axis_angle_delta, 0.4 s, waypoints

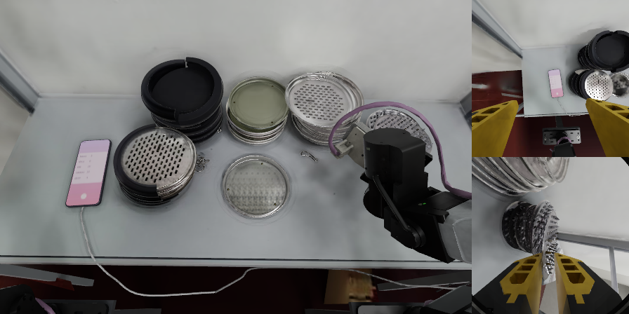R 306 -320 100, 76 -53 -38, 30 -25 92, 15. L 272 348 323, 47 -1 -88, -3 -100 -1, 94. Camera 34 -3 541, 49 0 -87, 1 -100 1

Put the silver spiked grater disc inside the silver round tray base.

right position: -0.1 -0.2 2.0; rotation: 0.14 0.94 0.32 2.9; gripper: 0.0
left position: 0.0 0.0 0.0
